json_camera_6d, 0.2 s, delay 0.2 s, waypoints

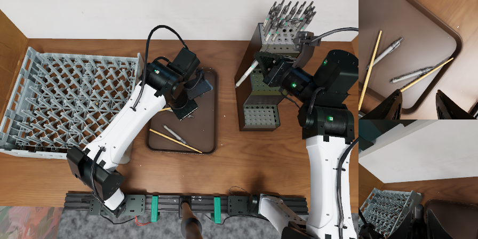R 211 -163 577, -55 -66 52, 76 -14 63, 10. L 24 -35 711, 29 24 93, 52 77 -36, 30. Camera 906, -1 -34 -94
{"right": {"position": [0.211, -0.163, 0.577], "rotation": [0.347, -0.738, -0.578, 0.762, -0.137, 0.632], "gripper": 0.010}, "left": {"position": [0.024, -0.035, 0.711], "rotation": [0.804, -0.587, -0.098, 0.521, 0.774, -0.359], "gripper": 0.030}}

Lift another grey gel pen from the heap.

{"right": {"position": [0.256, -0.195, 0.548], "rotation": [0.160, -0.641, -0.750, 0.888, -0.239, 0.394], "gripper": 0.000}, "left": {"position": [0.005, -0.029, 0.736], "rotation": [0.913, -0.335, -0.232, 0.230, 0.893, -0.386], "gripper": 0.030}}
